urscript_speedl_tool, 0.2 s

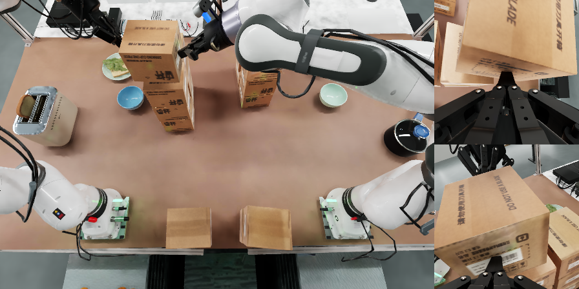R -111 509 489, -79 60 12, 30 20 93, 0. L -287 509 511, 58 72 -38, 4 -49 -87, 1. Camera 1025, -1 93 36, 100 1 0

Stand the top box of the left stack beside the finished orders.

speedl(in_tool([-0.030, -0.052, -0.015, -0.02, -0.05, -0.06]), a=5) # right
rq_move(255) # right
speedl(in_tool([-0.010, 0.057, 0.032, 0.01, -0.02, 0.01]), a=5) # left
rq_move(255) # left
